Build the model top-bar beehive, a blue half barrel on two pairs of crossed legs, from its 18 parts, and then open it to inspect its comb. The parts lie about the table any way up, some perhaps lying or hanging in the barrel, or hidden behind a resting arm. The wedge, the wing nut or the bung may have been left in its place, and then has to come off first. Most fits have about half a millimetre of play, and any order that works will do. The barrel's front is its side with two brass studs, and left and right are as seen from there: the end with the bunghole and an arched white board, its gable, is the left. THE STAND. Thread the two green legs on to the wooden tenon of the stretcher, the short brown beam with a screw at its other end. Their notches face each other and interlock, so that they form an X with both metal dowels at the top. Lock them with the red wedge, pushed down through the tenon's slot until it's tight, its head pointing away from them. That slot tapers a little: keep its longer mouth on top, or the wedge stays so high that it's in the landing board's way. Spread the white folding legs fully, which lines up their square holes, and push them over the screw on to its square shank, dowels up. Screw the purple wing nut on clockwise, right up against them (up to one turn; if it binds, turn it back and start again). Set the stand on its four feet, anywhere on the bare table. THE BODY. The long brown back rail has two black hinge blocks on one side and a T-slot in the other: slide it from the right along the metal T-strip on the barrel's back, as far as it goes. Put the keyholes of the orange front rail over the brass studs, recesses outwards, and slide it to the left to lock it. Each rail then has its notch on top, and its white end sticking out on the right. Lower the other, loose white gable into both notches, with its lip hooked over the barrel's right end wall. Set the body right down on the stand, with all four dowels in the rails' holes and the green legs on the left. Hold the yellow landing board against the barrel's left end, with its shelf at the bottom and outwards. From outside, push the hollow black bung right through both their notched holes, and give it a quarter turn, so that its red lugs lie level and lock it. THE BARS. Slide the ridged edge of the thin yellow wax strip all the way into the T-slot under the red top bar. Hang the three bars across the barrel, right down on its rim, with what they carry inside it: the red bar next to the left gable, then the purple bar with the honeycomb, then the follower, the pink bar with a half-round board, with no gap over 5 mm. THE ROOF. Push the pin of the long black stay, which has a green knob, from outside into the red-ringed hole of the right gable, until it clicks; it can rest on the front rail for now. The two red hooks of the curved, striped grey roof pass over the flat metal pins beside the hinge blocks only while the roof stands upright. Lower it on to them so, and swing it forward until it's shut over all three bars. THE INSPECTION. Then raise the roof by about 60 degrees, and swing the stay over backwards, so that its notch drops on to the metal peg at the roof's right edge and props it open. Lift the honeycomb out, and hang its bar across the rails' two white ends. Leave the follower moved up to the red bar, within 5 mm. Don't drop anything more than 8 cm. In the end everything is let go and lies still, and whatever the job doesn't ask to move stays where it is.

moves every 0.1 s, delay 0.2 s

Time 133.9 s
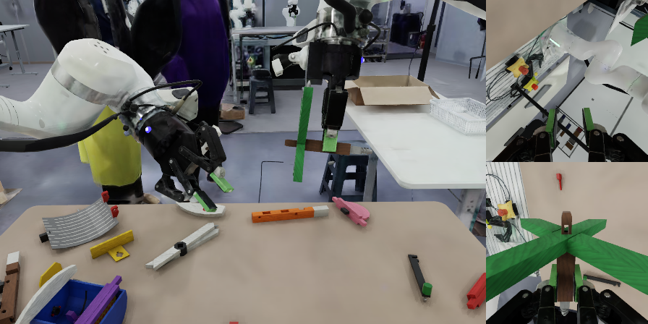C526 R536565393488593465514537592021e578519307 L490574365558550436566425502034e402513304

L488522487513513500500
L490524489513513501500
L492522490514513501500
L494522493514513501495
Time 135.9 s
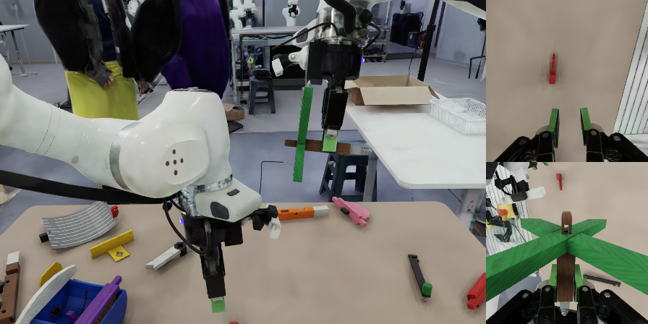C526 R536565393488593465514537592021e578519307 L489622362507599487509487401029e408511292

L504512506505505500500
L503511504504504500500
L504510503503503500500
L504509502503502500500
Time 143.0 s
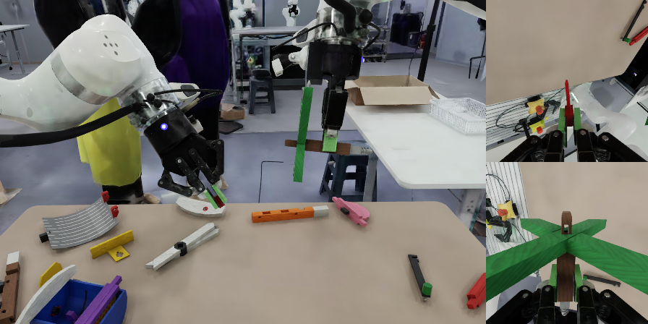C526 R536565393488593465514537592021e578519307 L491582382556578471582454533010e403510295

L508475505488487496490
L508476505488487495490
L509477505487487495490
L510477505487488495490
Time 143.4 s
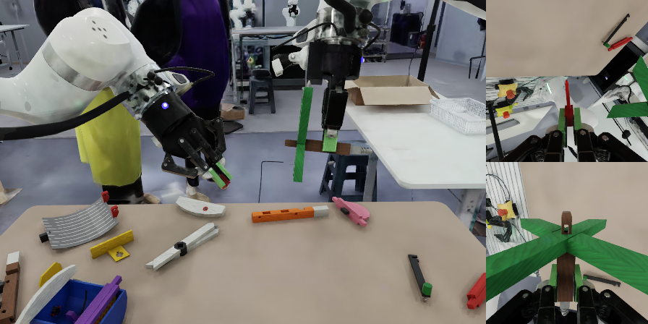C526 R536565393488593465514537592021e578519307 L493573385566569471570458558010e402511296

L510476505487488495490
L510476505486488494490
L510478505486489494490
L511477505486489494490
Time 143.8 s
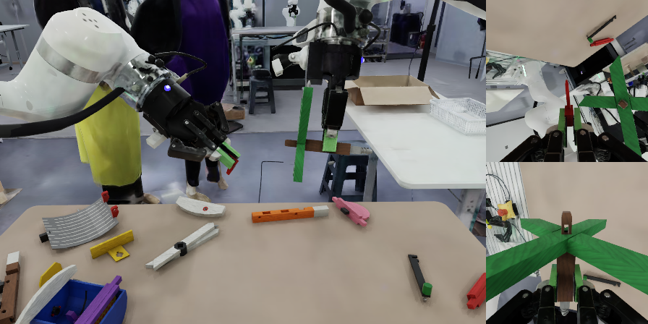C526 R536565393488593465514537592021e578519307 L497565388575559471554469578010e402511297

L513476506486489494490
L514476506486490493490
L514477506486490493490
L516477506486491493490
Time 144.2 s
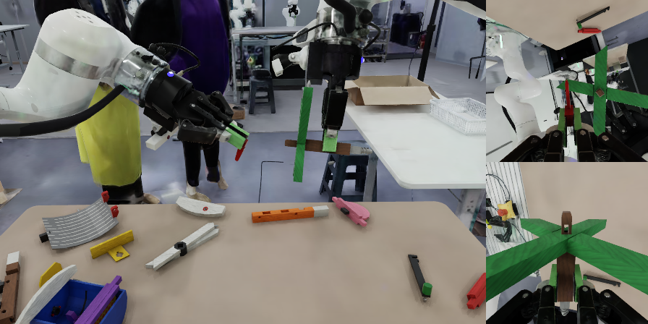C526 R536565393488593465514537592021e578519307 L502557390584546473538485591010e402511298

L517475505486491493490
L511484502492495495490
L504493500
L500497499
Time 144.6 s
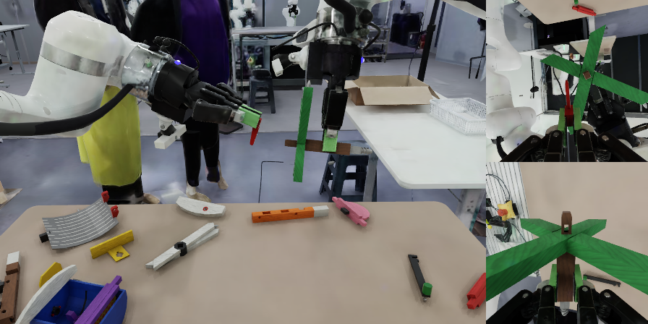C526 R536565393488593465514537592021e578519307 L507550393590535475527499596010e402511299

L500496499
L500496499
L500496499
L500496499
L500496498
L500497498
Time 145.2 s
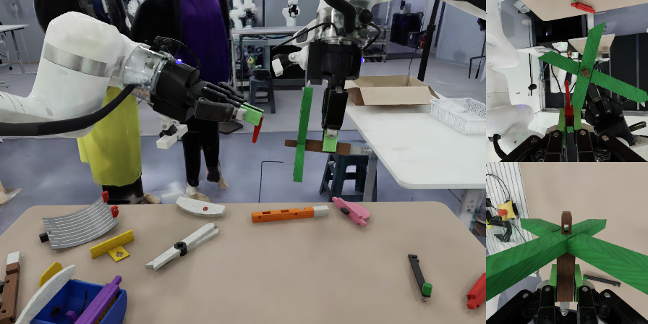C526 R536565393488593465514537592021e578519307 L507549393591534475526499596010e402511299

hold
hold
hold
L508492502493496497490
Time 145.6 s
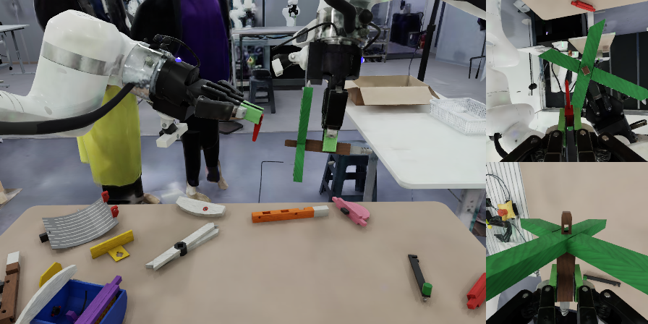C526 R536565393488593465514537592021e578519307 L507549393591534475527499596010e402511299

L515484505486493494490
L521483506484493493490
L522485507484493493490
L520487507486494493490
L516491504489496494490
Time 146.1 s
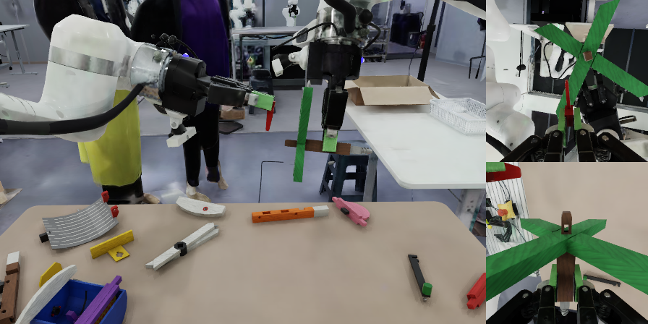C526 R536565393488593465514537592021e578519307 L514542395596520479518519596010e403512300

L511494502492497495490
L508496503494498497490
L506500500496498498490
L505504499497499498490
